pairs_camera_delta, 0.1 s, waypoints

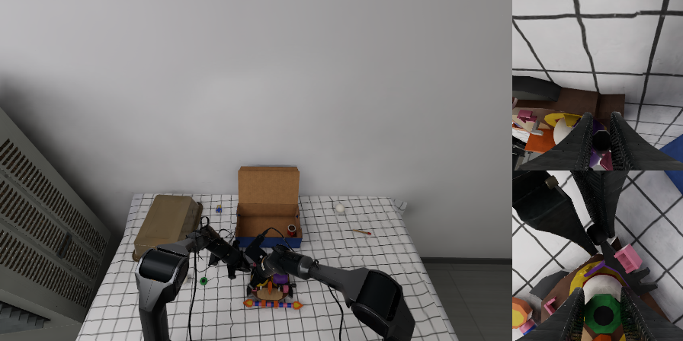R 10 362 848, -25 52 82, 62 -56 55, 26. L -37 362 889, 60 64 47, 5 -62 78, 13. Camera 936, 0 -69 -73

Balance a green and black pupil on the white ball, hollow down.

R: position x=-3 y=+3 z=+7 rotation rx=+0.2 ry=+0.1 rz=+0.5 grip=-4 | L: position x=+0 y=+0 z=+0 rotation rx=+0.4 ry=-0.4 rz=+0.0 grip=-6
